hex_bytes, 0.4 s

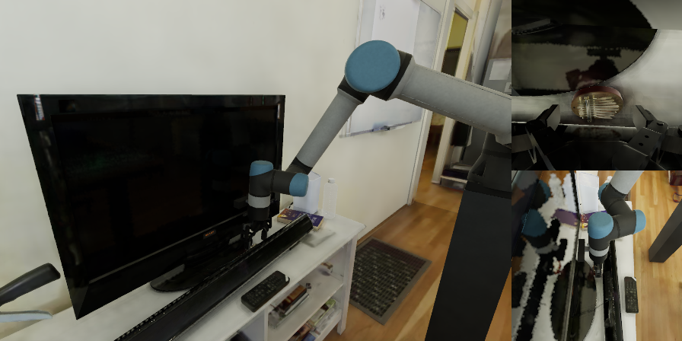R 0 518 784, -7 100 -3, 65 6 76, 85. Camera 868, 0 29 96, 100 0 0

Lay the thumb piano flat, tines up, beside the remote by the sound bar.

7F7803862800800800000
